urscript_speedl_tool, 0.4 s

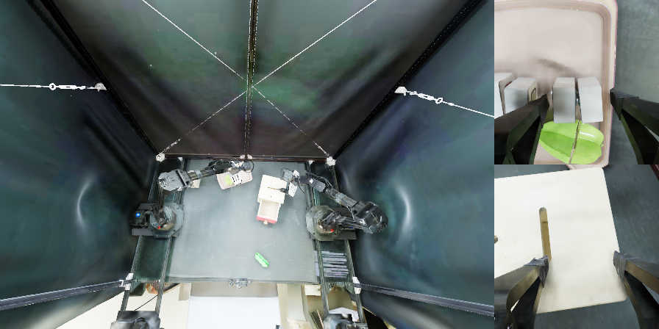R 229 1120 417, -65 72 23, 33 -1 94, 60. L -34 1205 490, 24 97 9, 37 0 -93, 59. Camera 1241, 2 90 44, 100 -3 0

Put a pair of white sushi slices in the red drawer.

speedl(in_tool([0.000, -0.002, -0.001, 0.01, 0.01, -0.01]), a=5) # right
rq_move(0) # right
speedl(in_tool([0.000, 0.003, 0.003, 0.00, -0.01, 0.01]), a=5) # left
rq_move(0) # left
